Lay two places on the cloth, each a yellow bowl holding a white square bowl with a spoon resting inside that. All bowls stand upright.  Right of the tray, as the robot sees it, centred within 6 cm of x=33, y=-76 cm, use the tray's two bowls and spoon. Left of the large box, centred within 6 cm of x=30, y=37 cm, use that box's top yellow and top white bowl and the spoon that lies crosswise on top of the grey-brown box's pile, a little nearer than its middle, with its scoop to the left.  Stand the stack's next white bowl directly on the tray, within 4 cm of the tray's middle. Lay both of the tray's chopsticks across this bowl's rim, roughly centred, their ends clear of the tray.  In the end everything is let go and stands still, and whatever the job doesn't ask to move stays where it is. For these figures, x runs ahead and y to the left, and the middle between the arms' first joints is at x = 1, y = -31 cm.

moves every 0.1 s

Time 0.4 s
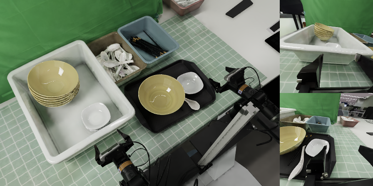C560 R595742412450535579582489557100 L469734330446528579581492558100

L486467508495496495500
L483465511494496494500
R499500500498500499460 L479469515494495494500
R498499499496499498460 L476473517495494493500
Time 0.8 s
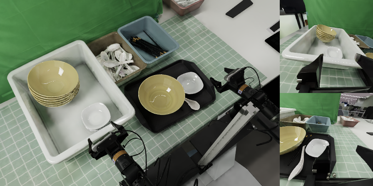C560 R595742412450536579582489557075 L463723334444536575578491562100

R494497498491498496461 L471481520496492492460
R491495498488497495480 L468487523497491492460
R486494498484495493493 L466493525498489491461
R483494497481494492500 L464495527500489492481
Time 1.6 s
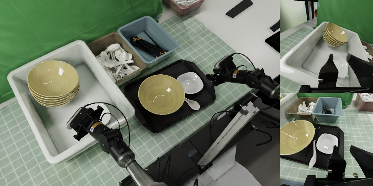C560 R585739410450569552573502568046 L441719349438552559559480579047

R468499502478490495500 L464498528501491490500
R466500502478489495500 L463500526499491490500
R464502503479489496500 L464502526499491489500
R462504503479489497500 L465502526499491490500
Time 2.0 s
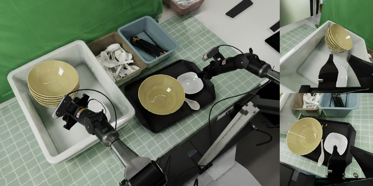C560 R575738411449581530567515573046 L430719357439559553549476584047

R460506503479488499500 L465502526499491490500
R459507503479488500500 L465503526499491489500
R461509503481488501500 L467503524500491489500
R465508503483490501500 L471503521500492490500
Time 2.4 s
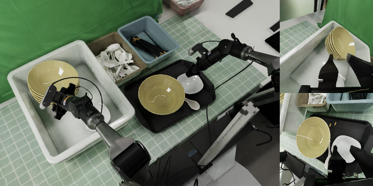C560 R561741413449586501558533575046 L418719366441566546536471589047

R471507502487492501500 L477503517500494492500
R477506500489493502500 L481503514499496494500
R482505499491494502500 L485503512499497495500
R486504499493495501500 L487503510499497496500
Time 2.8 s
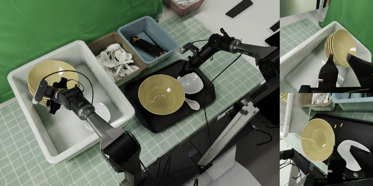C560 R554743414448585488553542573046 L411719371443570543530469590047

R488503499494496501500 L489503508499498496500
R490503499495496501500 L491503507500498497500
R492502499496496501500 L493502505500498497500
R492502499496497501500 L494502506
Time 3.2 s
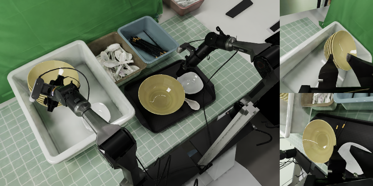C560 R551745415448584483551546573046 L409719373444571542527468591047

R492502499496497501500 L493502506500498497500
R492502499496497501500 L493502506500498497500
R494501498497497501500 L495503504
R496500497498498501500 L497503502
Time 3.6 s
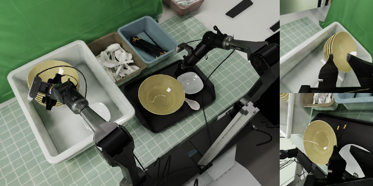C560 R550745415448583481550548572046 L407719374444572541525468591047

R498499497 L499502501
R498499498 L499502501
R498499498 L499502502
R498499498 L499502502
R499500498 L499501501
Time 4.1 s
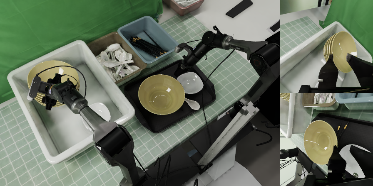C560 R549745415448583480549549572046 L407720374445573541525468591047

hold
hold
hold
hold
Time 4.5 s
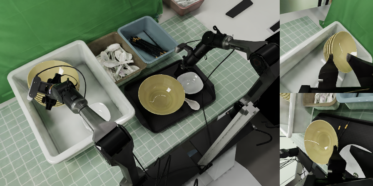C560 R549745415448583479549549572046 L407720374445573540524468591047

L499502500500500500474
L498503500500500500474
R499501499500500500484 L496506500500500501487
R498502498500499500484 L494509500
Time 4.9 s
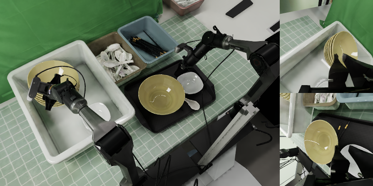C560 R549745415448583479549549572038 L406720374445573540524468592021

R495506496500500500492 L491512500
R493509494 L490516499500501502500
R491512494 L490517500
R491515494 L490517501
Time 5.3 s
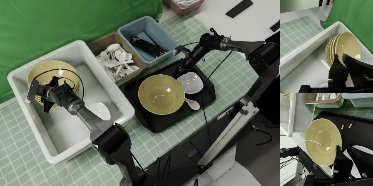C560 R546747412448582477547550572030 L402724374444572540524468592021

R491516495502501500500 L491515503
R492515496 L492513503
R493514498 L494511504
R495513499 L495509504
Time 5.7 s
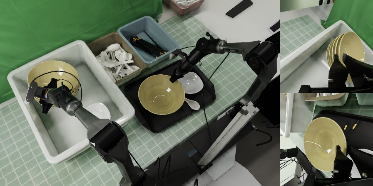C560 R543750410448582477546550573030 L400728374444572540524468592021

R497511500 L496506504
R499509501 L497503504
R500506501 L498500503
R501505501 L498498503
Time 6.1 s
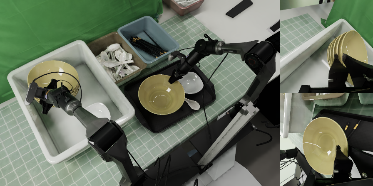C560 R542752409447582477546550573030 L399731375444573539524469592021

R502504501500501499469 L498497503501501503480
R502504501500501499469 L498497502501501503480
R502504501501501499485 L499498502501501502494
R502502500
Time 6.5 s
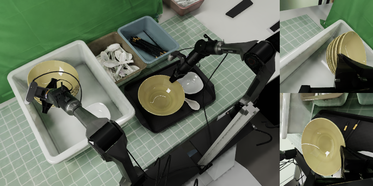C560 R542753410448582478547549573003 L399730376444572541525468591003

R502501500
R502501500
hold
hold
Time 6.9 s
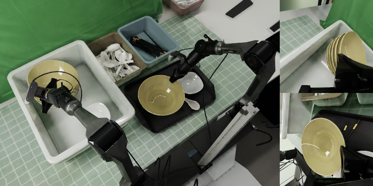C560 R542753410448582478548549573003 L399730376443571541525467591003

R501497500 L501498499
R501494500 L502496499
R501485500 L503490498500500498498
R500476501 L504483498501500497498
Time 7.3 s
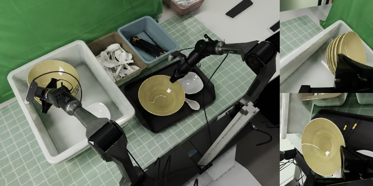C560 R543753410448583479548549573003 L399730376443571541525468591003

R499469501 L504474493503500493498
R496463500 L503465488506500489498
R495467500 L503463488508500489498
R495474500498501503497 L502462492510500491498
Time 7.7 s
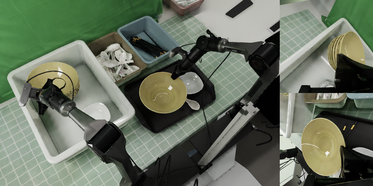C560 R544746410450584479548547574003 L400726372453578542522465591003

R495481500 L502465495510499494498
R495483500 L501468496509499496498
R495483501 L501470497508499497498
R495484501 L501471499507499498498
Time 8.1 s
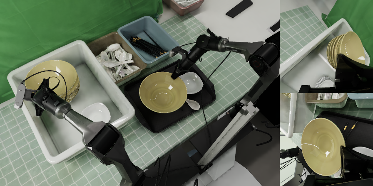C560 R544745410450584478548548574003 L400722369458579544519460590003

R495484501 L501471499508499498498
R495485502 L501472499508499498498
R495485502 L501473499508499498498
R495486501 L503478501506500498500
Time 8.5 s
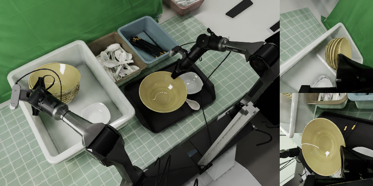C560 R543744410450584478548548574003 L398716368458577548516454587000

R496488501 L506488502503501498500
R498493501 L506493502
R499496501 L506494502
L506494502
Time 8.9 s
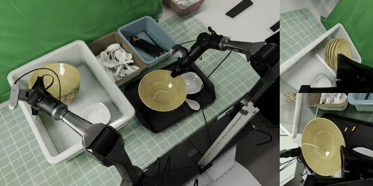C560 R543742410449583478547548574003 L399715368459577549516453587000

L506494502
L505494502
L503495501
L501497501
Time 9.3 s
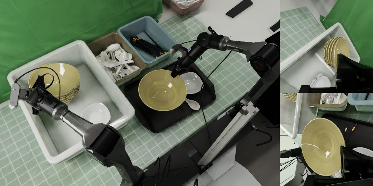C560 R543742410448583478548549573003 L400714369460577550516452586000

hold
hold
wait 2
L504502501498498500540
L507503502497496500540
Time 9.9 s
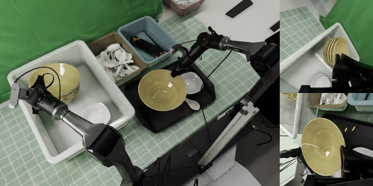C560 R542742410448583478548549573003 L400713369460577550516452586022

L516506503493492500534
L521509504490489500514
L519510502491490499500
L516511500492491499500
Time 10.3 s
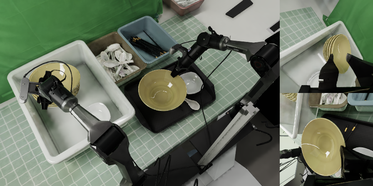C560 R542742410448583478548549573003 L406714371455580540509460591046

L514510499492492500500
L513509499493492500500
L511509499493493500500
L510508498494494500500
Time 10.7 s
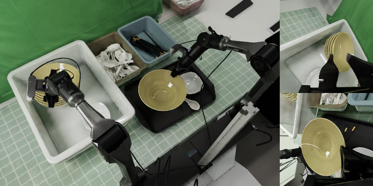C560 R542742410448583478548549573003 L410715372453582532503465594046

L507507498495495500500
L506507499496495500500
L507507499495495500500
L506507500495495500500
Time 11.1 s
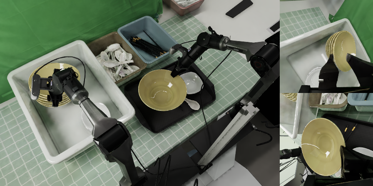C560 R542742410448583478548549573003 L413716372451583526499469595046

L504506499496497500500
L500506499498498500500
L498506500
L498506500
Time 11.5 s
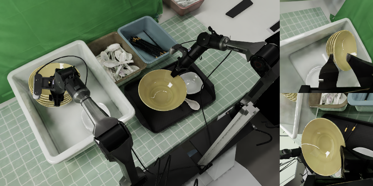C560 R542742410448583478548549573003 L414716372451584524497471596046

L498506500
L499506500
L499505500
L500503500
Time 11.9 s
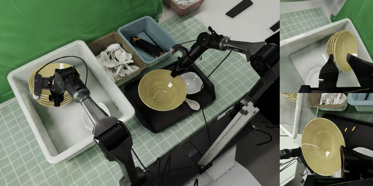C560 R542742410448583478548549573003 L413717372450584523496471596046

L500503500
hold
hold
hold
hold
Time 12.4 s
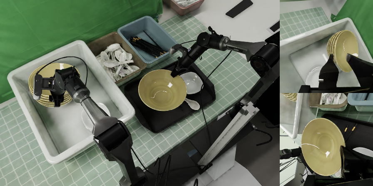C560 R542742410448583478548549573003 L413717372451584523496472596046

hold
hold
L499501501500500500474
L499503501500500500474
L497507501500500500487
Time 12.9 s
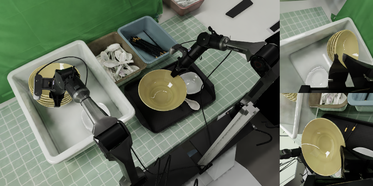C560 R542742410448583478548549573003 L413718372451584523496472596021

L495510500
L493514500499500500500
L491515500
L490514501
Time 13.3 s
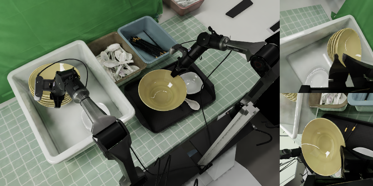C560 R542742410448583478548549573003 L412723373451584522497473596021

L490513500
L490511500
L490511500
L491509500
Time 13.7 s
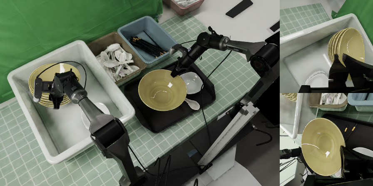C560 R542742410448583478548549573003 L410726374451584522497473596021

L492508500
L493506499
L494504499
L496502498
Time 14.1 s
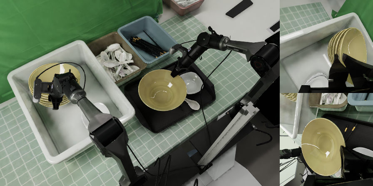C560 R542742410448583478548549573003 L408729374451584522497473596021

L497500498
L497499497500498500480
L497499497500499500480
L497499497500499500494
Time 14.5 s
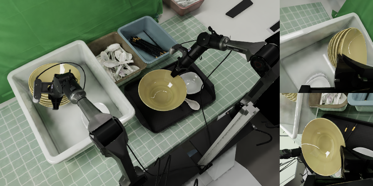C560 R542742410448583478548549573003 L408729375451584522497473596004

L498499498
L498499498
L498499498
L498499498
L498500498
L498497498
L499495499
L500489499500499499497
L501483499502500499497
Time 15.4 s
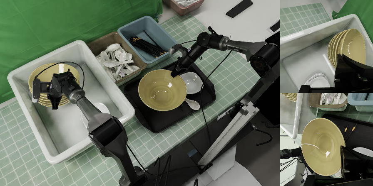C560 R542742410448583478548549573003 L408728374451584522496473596004

L502475495506500498497
L503467492512501497497
L503459488517500497497
L503452486520500497497
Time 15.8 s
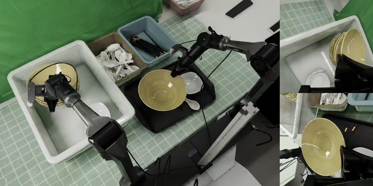C560 R542742410448583478548549573003 L407723370457586528493466594004

L504457490518500499497
L505466495514501500497
L506476501510502501497
L506481505508502502497
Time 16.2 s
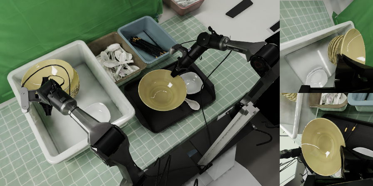C560 R542742410448583478548549573003 L407718365460584535491458590004

L505481508507502503497
L505481508506501504497
L504481508506501504497
L504480508506501504497
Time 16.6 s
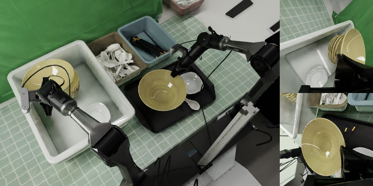C560 R542742410448583478548549573003 L407717365460584536491457590004

L502483507506500503497
L501487507505500503497
L501492506503500502497
L500496504
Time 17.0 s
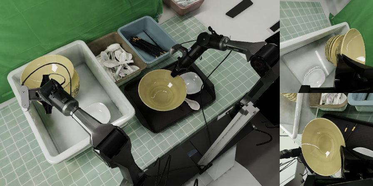C560 R542742410448583478548549573003 L408713367458581539492453588004

L500498502
hold
hold
hold
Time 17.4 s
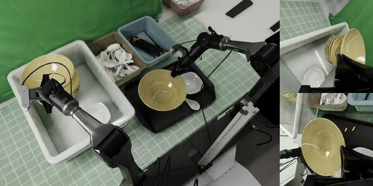C560 R542742410448583478548549573003 L408713367457581540492453588004

hold
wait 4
R503500501500501499497 L500498497
R507500503500502499497 L499496494
R516499507500506500497 L498490486500499499497
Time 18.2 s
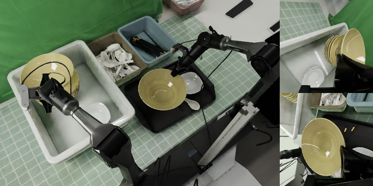C560 R543741411447582480549549573003 L408712367457581540492452588004

R524499510500508499497 L497485479500498499497
R533500512499511499497 L495483469500497500497
R538500514499512499497 L494483463500496500497
R541500514498513498497 L494489458500495500497
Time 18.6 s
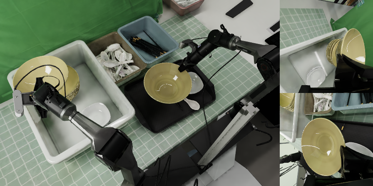C560 R553739417444582488558549565003 L405706358455580539488452587004

R542500513498514499497 L495495456500495499497
R542501512498514499497 L495502455500495499497
R542502512498514498497 L496507455499495498497
R541503512498515498497 L496509456499495498497
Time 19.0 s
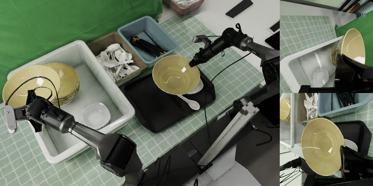C560 R566737423442582499569549553003 L403705343452580536482451585004

R541504512498515499497 L495509457500494499497
R542506512497516499497 L494509457501494499497
R542506512497517499497 L493509457501494499497
R540506512497517499497 L493510458501494499497
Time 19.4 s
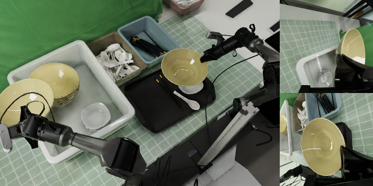C560 R579736429443582510578550538003 L400707328450580532475451583004

R540505512498517499497 L494510458501494500497
R540506512497517499497 L494511458501493500497
R540507512497518499497 L494510458501493500497
R540508512497518500497 L494512459501493499497
